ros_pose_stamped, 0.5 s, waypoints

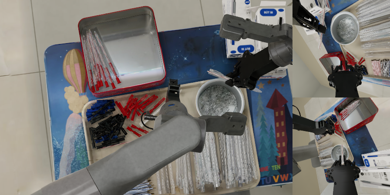R 344 -162 130, -16 57 -81, 91 -24 -35, 9. L 319 -21 113, 38 -4 -92, -89 24 -38, 12. Camera 158 52 1198, 15 -2 -99, -11 -99 0
right_pose: {position: {x: 0.3437, y: -0.1625, z: 0.1295}, orientation: {x: -0.782, y: -0.541, z: -0.102, w: 0.292}}
right_gripper: {position: 0.0091}
left_pose: {position: {x: 0.3190, y: -0.0213, z: 0.1134}, orientation: {x: -0.602, y: 0.774, z: -0.137, w: 0.140}}
left_gripper: {position: 0.0117}

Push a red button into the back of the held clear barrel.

right_pose: {position: {x: 0.3394, y: -0.1692, z: 0.1368}, orientation: {x: -0.746, y: -0.539, z: -0.185, w: 0.346}}
right_gripper: {position: 0.0000}
left_pose: {position: {x: 0.2506, y: 0.0654, z: 0.0744}, orientation: {x: -0.739, y: 0.674, z: -0.009, w: 0.007}}
left_gripper: {position: 0.0114}
